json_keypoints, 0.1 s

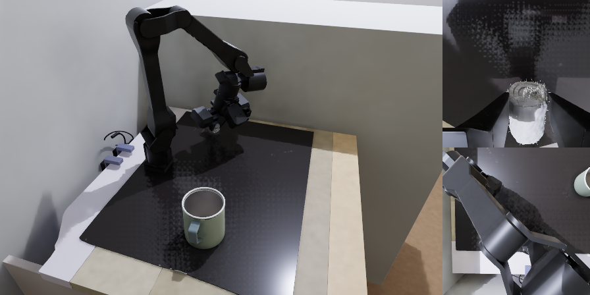R 106 188 44, -31 16 -94, -53 -85 3, 28. Camera 374 -613 566, -24 78 -58, 95 30 0
{"arm": {"points": [142.7, 168.5, 156.8, 118.9, 208.4, 43.6, 93.2, 167.7, 44.8]}}

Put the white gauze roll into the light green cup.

{"arm": {"points": [143.1, 168.7, 170.3, 118.9, 208.3, 57.1, 93.1, 167.4, 58.6]}}
